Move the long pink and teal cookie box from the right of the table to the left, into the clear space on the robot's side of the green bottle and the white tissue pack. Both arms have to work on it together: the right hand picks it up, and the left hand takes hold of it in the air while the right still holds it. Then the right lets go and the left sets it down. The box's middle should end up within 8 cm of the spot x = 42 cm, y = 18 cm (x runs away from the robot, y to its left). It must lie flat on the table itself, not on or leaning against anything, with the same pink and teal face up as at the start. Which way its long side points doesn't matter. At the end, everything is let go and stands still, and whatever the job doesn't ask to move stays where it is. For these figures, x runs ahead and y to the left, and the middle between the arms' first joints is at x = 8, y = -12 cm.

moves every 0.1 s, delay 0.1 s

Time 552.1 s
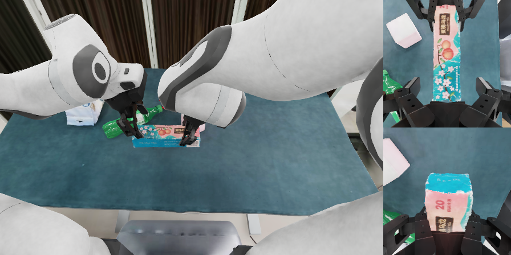C552 R496650354466594500499500400044e549517271 L469636353533594500499500400085e426518252

hold
hold
hold
hold
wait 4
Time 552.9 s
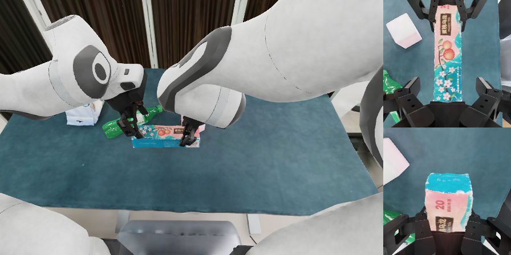C552 R496650353466594500499500400044e549517270 L469636353533594500499500400085e426518254

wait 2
L504511500
L508520500
L509525500
L507518500
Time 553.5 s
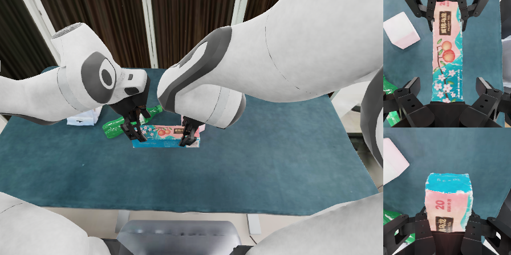C552 R496650353466594500499500400044e549517270 L471643353533594499498500400085e427518258

L505511500
L504510499
L503510500
L502508500
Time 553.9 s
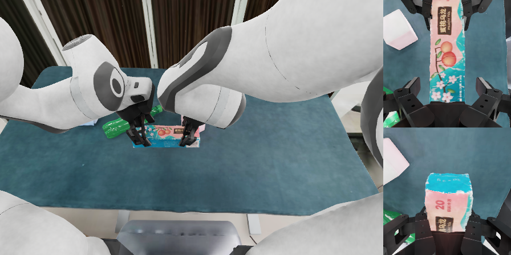C552 R496650353466594500499500400044e549517270 L473647353533594499499500400085e428517263

L502506500
L503506500
L503506500
L502505500500500500460
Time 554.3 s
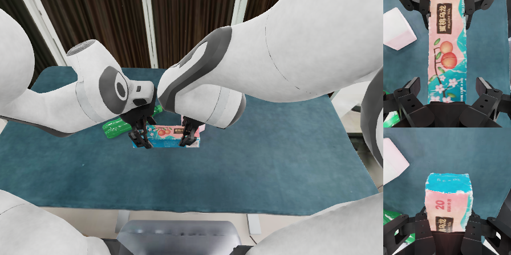C552 R496650353466594500499500400044e549517270 L474650353533594499499500400085e429517266

L501502500500500499460
L501501500500500499460
L500500500500500500460
L500500500500500501460
